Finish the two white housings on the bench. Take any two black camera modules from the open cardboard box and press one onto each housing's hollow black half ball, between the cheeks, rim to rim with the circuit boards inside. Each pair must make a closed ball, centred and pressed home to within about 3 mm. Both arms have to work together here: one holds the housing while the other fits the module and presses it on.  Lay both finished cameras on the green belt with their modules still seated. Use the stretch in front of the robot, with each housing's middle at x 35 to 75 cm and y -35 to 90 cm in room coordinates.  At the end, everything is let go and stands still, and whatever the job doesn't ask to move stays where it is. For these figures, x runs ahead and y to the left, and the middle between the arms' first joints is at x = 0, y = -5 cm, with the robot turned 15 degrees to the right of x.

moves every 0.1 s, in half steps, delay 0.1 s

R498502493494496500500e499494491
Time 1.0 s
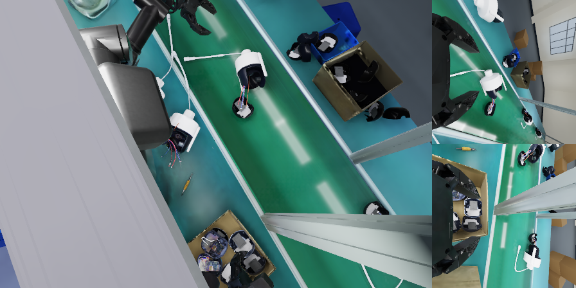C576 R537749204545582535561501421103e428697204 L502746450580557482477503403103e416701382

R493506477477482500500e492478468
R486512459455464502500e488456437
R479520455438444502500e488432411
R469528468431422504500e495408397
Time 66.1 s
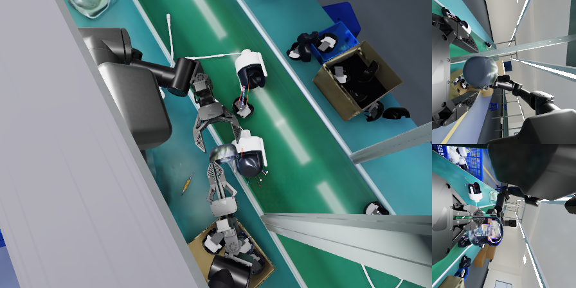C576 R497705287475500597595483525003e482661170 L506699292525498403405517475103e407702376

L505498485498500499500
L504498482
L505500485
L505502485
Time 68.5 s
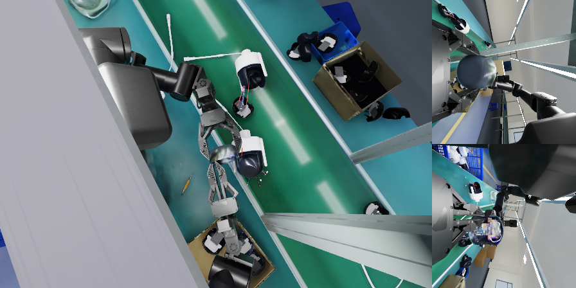C576 R498705287475501597595483524017e482659170 L508699286525498403405517475086e410704373

R519448424501500498540
R528448404487494489540
R524450405475486479540
R519468445482492483540
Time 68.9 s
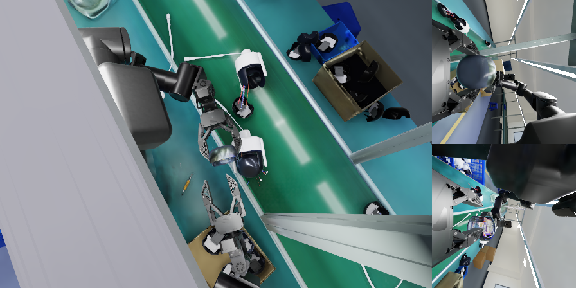C576 R500696273471506595593480530069e481648166 L508699286525498403405517475086e410704373

R510490482494498494528
R501502498500500500516
R503502497500500500506
R503504497
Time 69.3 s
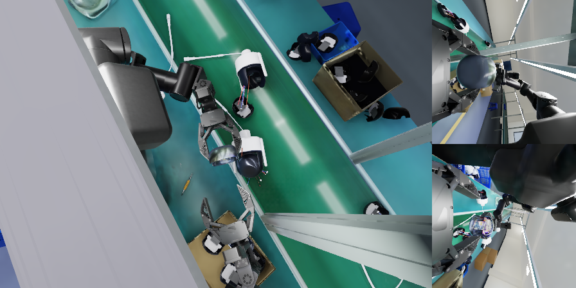C576 R501693269469511594591476533103e481639165 L508699286525498403405517475086e410704373

R503504497
R503502499
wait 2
L496530505512500502490
L493560508526502505490
L494548506522502503490
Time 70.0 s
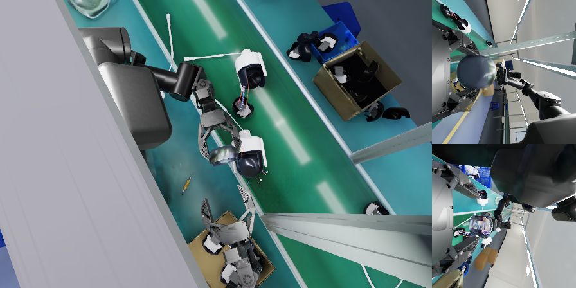C576 R502693268469511594591476533103e481640165 L508703286524503403404517476086e410703374

L494544506523502501490
L492562510530502504490
L493546508522502503490
L494544506520502503490
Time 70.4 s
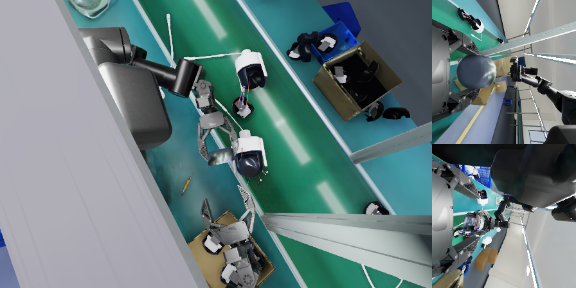C576 R502693268469511594591476533103e481640165 L506714288523521405404518481086e410701379

L493562508528502503490
L493546508520502503490
L494544506520502503490
L492562510530502504490
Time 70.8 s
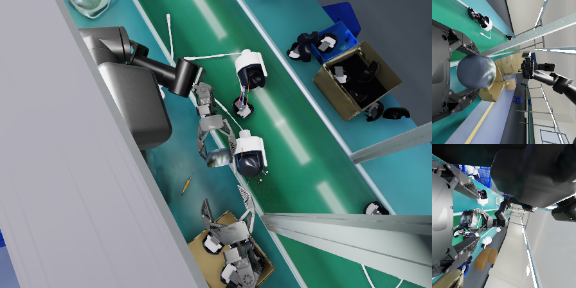C576 R502693268469511594591476533103e481640165 L505725290521536409403519485086e412700382

L494542506522504503490
L492542506520504503490
L492562510528502503490
L492544506520502503490
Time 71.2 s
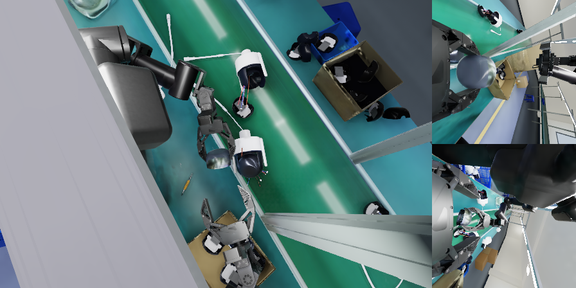C576 R502693268469511594591476533103e481640165 L504736292519553417402518490086e414700383

L492542504520504503490
L492562510530504506490
L494542506520504505490
L496542505520502503490
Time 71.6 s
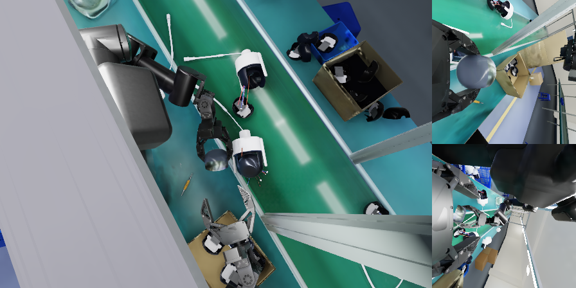C576 R502693268469511594591476533103e481640165 L502747293515567427401516495086e418700383

L494564511528502503490
L491544501520504503490
L494544504520502503490
L494562511528502505490
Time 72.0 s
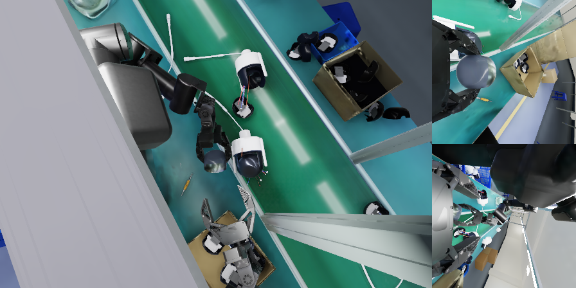C576 R502693268469511594591476533103e481640165 L501756294512577437401515499086e421701382

L491546501520504505490
L495544503520504503490
L495562513528502503490
L492546504520502505490
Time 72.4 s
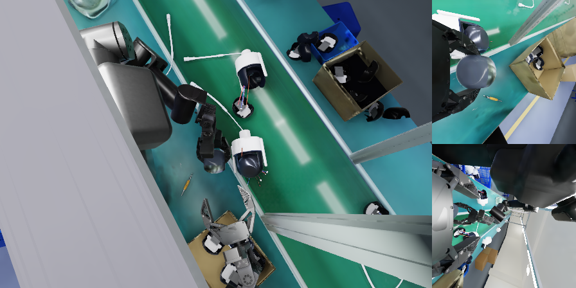C576 R502693268469511594591476533103e481640165 L499768297509588454401512503086e427703379

L495544503520502505490
L497560509530502504490
L493546502520502503490e518512466
L496544492520504503490e520514458
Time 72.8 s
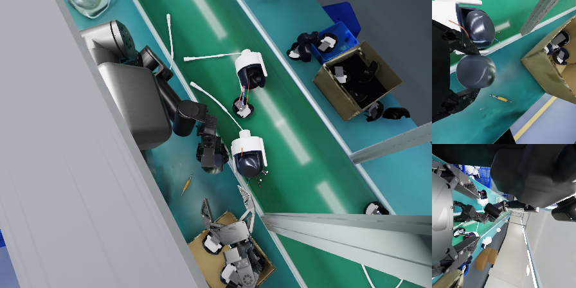C576 R502693268469511594591476533103e481640165 L498778299506595468400508505086e432706374

L497562497530502506490
L493546489520502505490
L499538485516502501490
L501546490520502503490
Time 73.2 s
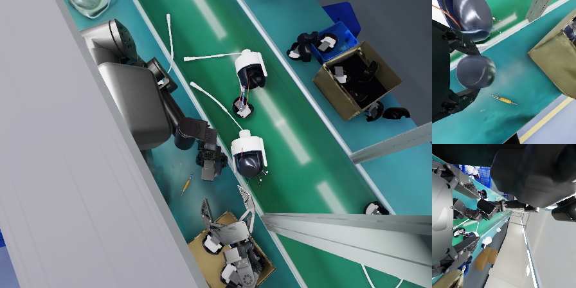C576 R502693268469511594591476533103e481640165 L497789298503599484400504508086e437708364

L496546482518504504490
L503524491510502501490
L501520496506500500490
L504524499506500500490
